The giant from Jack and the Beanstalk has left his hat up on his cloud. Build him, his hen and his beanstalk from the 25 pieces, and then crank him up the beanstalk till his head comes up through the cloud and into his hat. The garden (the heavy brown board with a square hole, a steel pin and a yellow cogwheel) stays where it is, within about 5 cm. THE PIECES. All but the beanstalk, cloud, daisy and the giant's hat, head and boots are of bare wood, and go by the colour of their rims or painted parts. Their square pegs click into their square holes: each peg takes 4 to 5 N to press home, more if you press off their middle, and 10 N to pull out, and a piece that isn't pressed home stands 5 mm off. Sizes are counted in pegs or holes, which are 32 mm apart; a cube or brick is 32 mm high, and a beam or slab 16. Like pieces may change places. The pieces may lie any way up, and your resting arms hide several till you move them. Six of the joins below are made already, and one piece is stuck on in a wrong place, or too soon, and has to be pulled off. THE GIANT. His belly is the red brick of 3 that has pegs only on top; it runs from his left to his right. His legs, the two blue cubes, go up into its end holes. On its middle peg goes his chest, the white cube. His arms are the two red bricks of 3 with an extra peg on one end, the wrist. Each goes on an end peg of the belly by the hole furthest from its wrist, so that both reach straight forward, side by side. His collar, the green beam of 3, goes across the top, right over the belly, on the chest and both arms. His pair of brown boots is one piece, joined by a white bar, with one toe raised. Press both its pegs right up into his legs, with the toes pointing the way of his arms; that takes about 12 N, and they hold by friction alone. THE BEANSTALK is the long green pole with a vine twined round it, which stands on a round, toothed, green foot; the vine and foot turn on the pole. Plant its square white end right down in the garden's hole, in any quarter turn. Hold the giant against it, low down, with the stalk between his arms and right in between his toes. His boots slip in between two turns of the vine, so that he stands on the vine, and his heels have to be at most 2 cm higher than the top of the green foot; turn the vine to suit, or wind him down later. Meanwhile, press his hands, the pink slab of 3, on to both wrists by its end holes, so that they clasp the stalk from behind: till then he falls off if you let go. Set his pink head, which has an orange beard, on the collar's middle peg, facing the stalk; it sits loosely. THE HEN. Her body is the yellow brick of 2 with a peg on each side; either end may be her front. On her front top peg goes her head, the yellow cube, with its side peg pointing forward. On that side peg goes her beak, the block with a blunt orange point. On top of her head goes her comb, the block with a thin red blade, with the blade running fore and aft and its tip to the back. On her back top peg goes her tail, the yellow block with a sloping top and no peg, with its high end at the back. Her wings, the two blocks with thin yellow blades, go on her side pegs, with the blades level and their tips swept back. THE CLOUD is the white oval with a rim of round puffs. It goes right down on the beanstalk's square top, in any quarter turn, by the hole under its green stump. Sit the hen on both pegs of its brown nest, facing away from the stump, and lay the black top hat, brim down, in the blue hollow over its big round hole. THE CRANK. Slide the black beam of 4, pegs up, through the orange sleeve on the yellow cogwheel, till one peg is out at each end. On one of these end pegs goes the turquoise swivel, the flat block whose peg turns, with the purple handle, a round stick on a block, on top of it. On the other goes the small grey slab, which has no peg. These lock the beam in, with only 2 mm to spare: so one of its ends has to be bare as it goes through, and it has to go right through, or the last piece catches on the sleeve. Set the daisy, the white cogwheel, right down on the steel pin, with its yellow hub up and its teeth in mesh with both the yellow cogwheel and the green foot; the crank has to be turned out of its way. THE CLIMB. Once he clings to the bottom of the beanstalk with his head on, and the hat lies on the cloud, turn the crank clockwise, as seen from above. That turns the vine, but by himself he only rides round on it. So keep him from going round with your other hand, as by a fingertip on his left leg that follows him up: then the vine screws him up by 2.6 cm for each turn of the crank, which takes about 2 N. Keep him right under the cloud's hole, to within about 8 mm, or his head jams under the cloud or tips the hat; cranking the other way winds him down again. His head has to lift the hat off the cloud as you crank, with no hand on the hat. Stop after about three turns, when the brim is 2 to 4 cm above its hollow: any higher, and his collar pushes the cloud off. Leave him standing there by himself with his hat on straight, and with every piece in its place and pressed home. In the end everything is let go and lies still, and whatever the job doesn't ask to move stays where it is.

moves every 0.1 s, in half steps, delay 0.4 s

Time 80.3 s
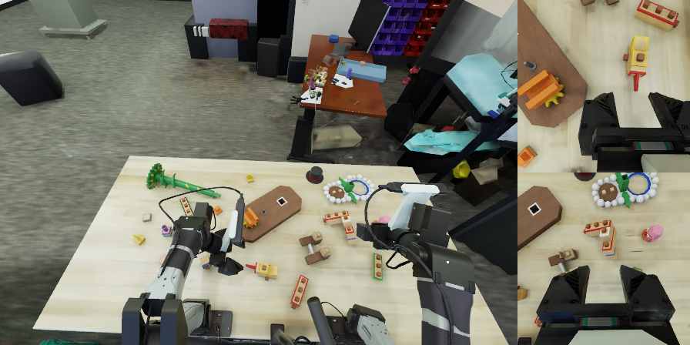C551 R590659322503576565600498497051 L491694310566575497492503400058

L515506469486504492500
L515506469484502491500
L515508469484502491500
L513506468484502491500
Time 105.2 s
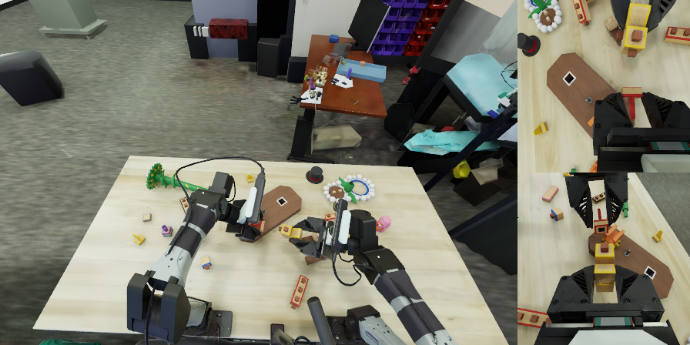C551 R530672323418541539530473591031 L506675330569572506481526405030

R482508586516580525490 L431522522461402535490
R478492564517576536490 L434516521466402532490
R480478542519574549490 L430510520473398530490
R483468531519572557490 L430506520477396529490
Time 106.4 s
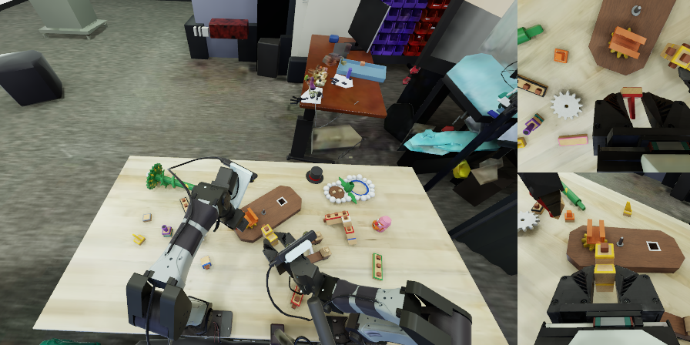C551 R512694328453529583584487552031 L482680336516596521584498446031

R509524507503510511490 L492496508503490505490
R507512506503508511490 L493496509505494505490
R505502505504508509490 L492496508505494505490
R509508505503508505490 L493496509505496505490
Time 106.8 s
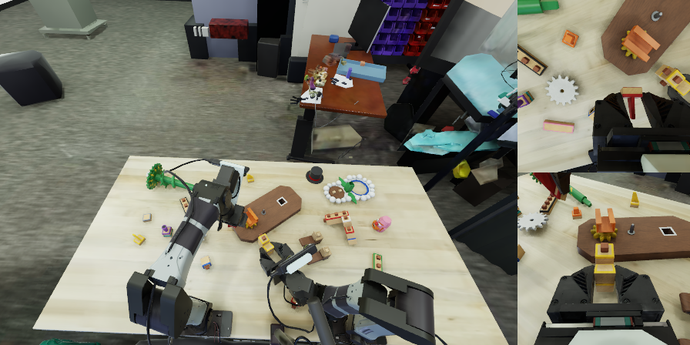C551 R510703324452527584586496550031 L480679337511597522594497466031

R510508503501508502490 L493496509505496505490
R510506503501506502490 L493496509505496505490
R510506503500506500490 L492496508505496505490
R510506503500506500490 L492496508505498505490
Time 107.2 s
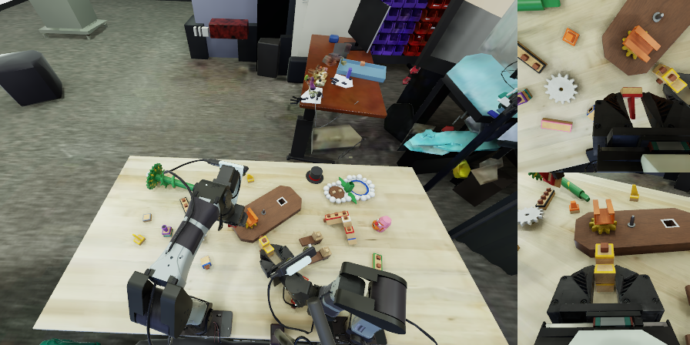C551 R510707324453526584587498549031 L480679337511597522595497468031

R510506503500506500490 L493496509505498505490
R510506503500506500490 L493496509505498505490
R510506503500506500490 L493496509505498505490
R510506503500506500490 L493496509505498505490
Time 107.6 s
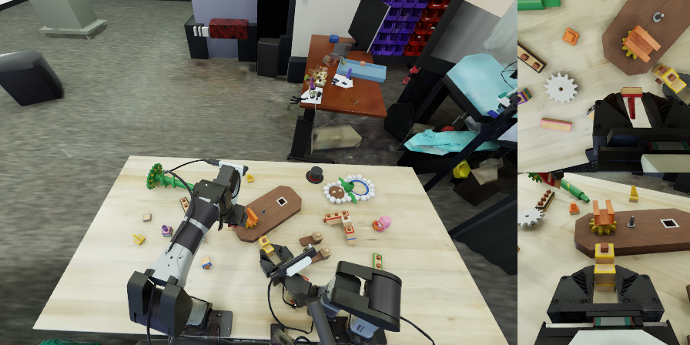C551 R510707324453525585587498549031 L480679337511597522595497468031

R510506503500506500490 L493496509505498505490
R510506503 L493496509505498505490
R510506503 L496496507505498504490
R510506503 L498496506
R510506501 L498496506
R508506500 L500496506
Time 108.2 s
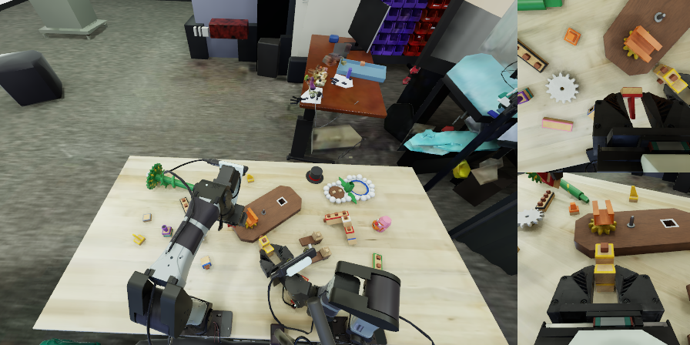C551 R510707324453524585587498549031 L480679337509597523595498469031

R508506500 L500496506
R508506500 L500496506
R506506500 L500496506
R506506500 L500496506
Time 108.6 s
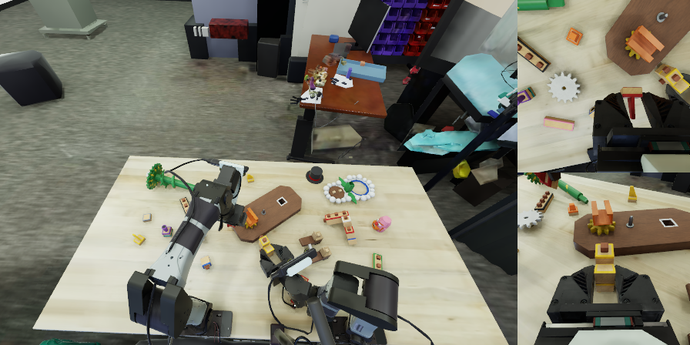C551 R511707325454524585588499548031 L479679337508597523595500469031

R506506500 L500496506
R506506500 L501496504
R506506500 L501496502
R506506500
R506506500
R506506502
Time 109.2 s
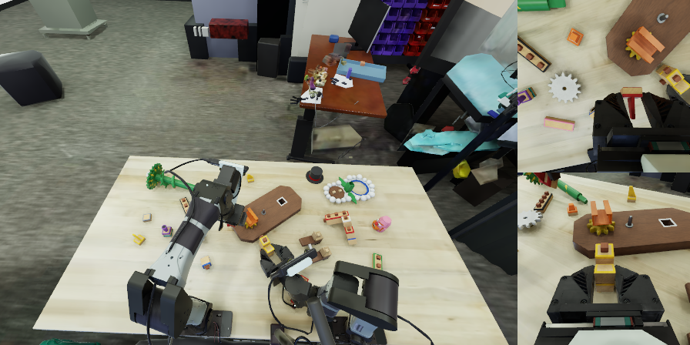C551 R511707325454524586588499547031 L479679338508597524595500469031

R504506501
R502502501501500498514
R500500500500500500505
R500502500500500500527
R500502500500500500519
R509514498498502493512
R517522499496504486500
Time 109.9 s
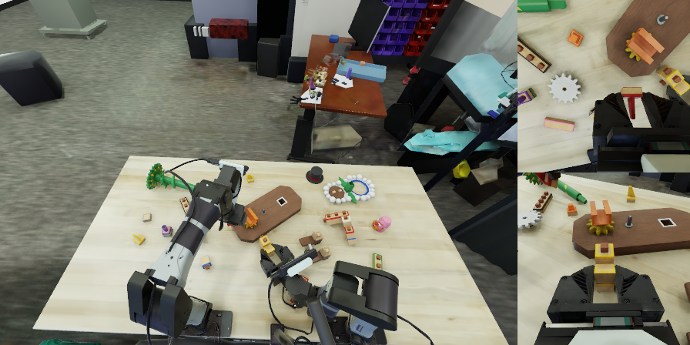C551 R511707325455524586588499547035 L479679338508597524595500469031

R526520491495506482500
R532514482493506479500
R520468474497502495500
R508432471502498509500
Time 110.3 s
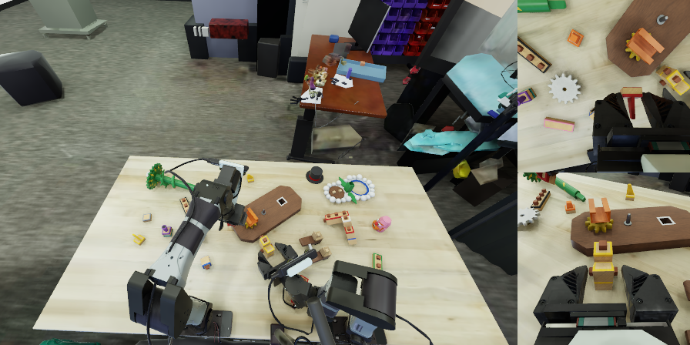C551 R512708325456525586589497546057 L479679338508597524595500469031

R498428477504496516500
R497446481503496513500
R501482488
R502500492
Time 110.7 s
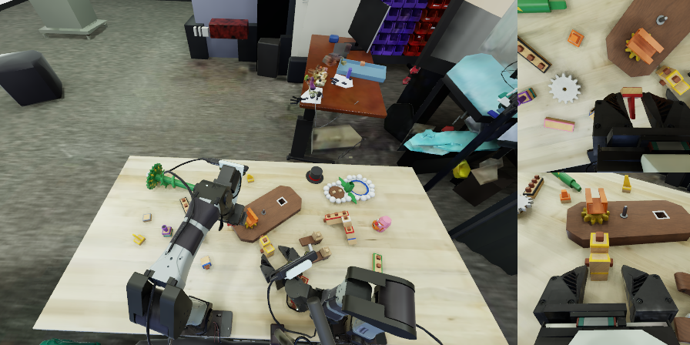C551 R515707322458529586589493546057 L479679338508597525595500469031

R503502497
hold
R501496498
R501494498
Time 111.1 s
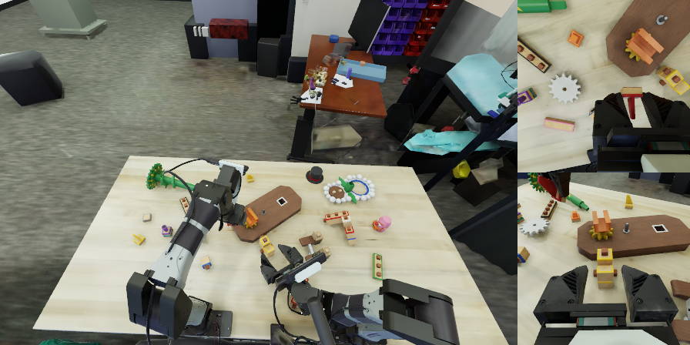C551 R514698319454523586588499547057 L479679338508597525595500469031

R500494500
R500492500
R500492500
R498492499
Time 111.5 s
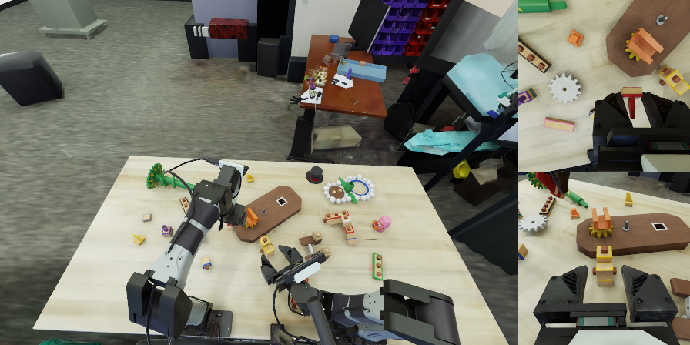C551 R514699319455525586588499547057 L479679338508597525595500469031

R498492499
R498492499
R500492500
R498492499
R500492500
R498492499
R498492499
R498492499
R498492499
R498492499
R498492499
R500492500
R498492499
R498492499
R498496499
R498494499
R504492495
R509492490500502500500
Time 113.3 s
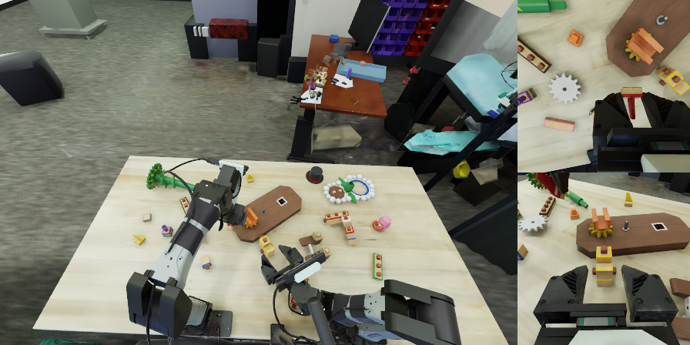C551 R514699319455525586588499547057 L479679338508597525595500469031

R509504496490498485500
R511522505481494470500
R515494550479502471500
R516464585479510480500
R529440604483514485500
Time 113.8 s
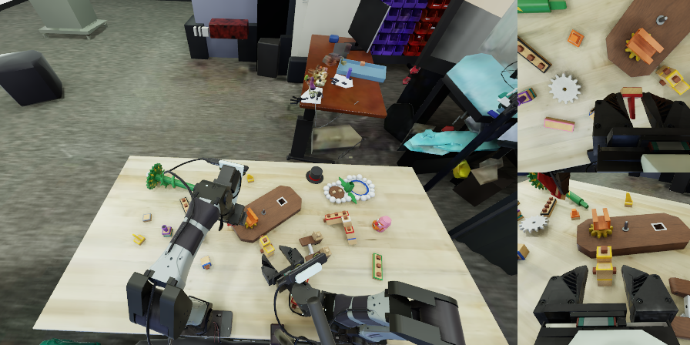C551 R515698318455525586588499547057 L479679338508597525595500469031

R538430602485512487500
R554428588484508489500
R565422580484508491500
R575416565485506494500 L495500503499500504490
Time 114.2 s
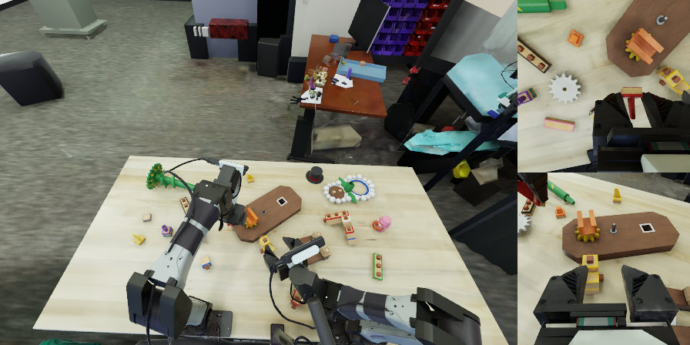C551 R519693328464535587591495540057 L479679338508597525595500469031

R580412556487506494500 L491500504500502506490
R589412539488506497500 L486502504502512515490
R594410528488506497500 L487504503504524524490
R600408513488506499500 L498512499502544536490
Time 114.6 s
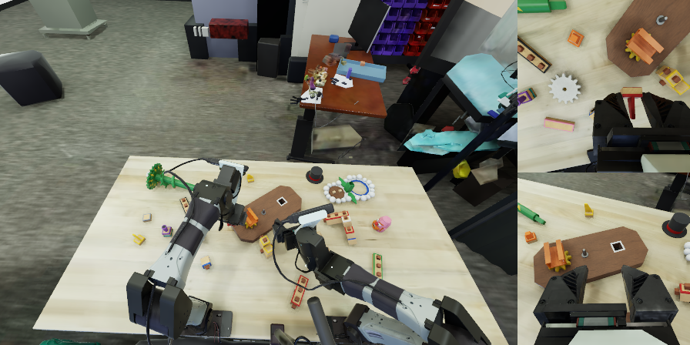C551 R530681346476540588596496528057 L479679338508597525595500469031

R601404501490506499500 L507518498498560543490
R602400485491506502500 L516524496497572549490
R603400473493506502500 L516530494493578554490
R603392467499510502500 L516530494491580556490
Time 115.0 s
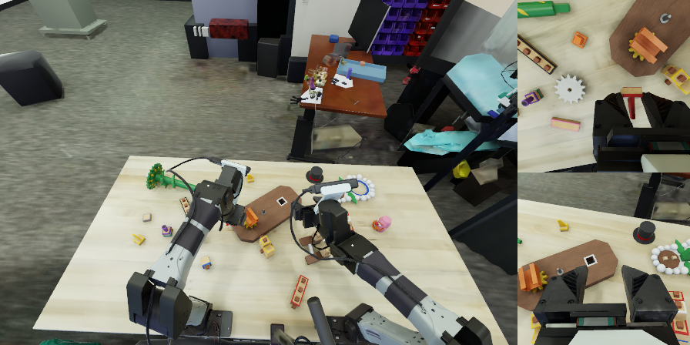C551 R547666356487544589599497516057 L478679338503596526593507464030

R604384463506512500500 L517528492490582557490
R578398466509510498500 L515526492490582559490
R558414471511508497500 L515524490491582562490
R522448479507500498500 L515520490491582562490
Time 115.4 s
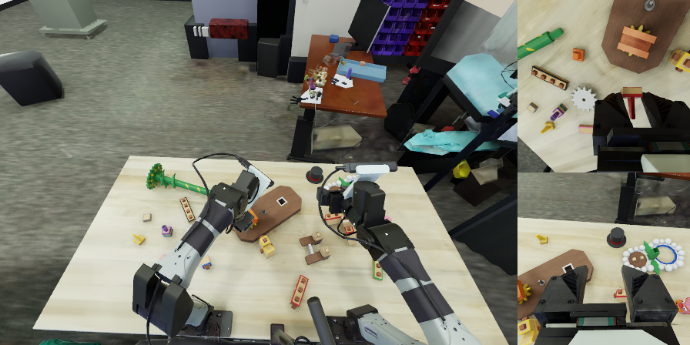C551 R568650357497546589600499504057 L483680337493596529572525435031

R502472486502494499500 L515518490490582564490
R494480492502492499500 L513518489490580566490
R493476494504494499500 L513518489489580568490
R495472496507494498500 L516516488489580570490
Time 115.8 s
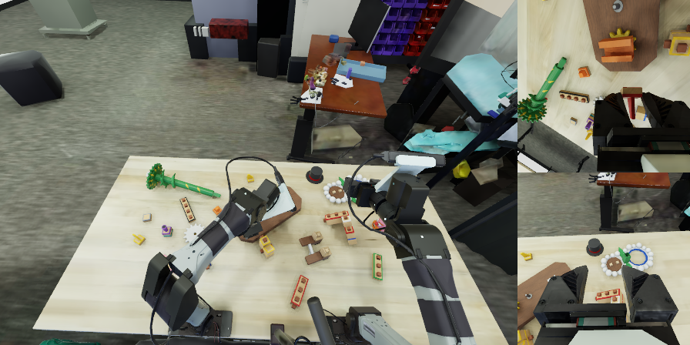C551 R584636354507542590600499493057 L490683336483593533531537412031

R494470498507494498500 L516514486490580572490
R494470498507494498500 L519512485492578573490
R494470498507494498500 L521508485494578573490
R494470498507494498500 L528512483495574571490
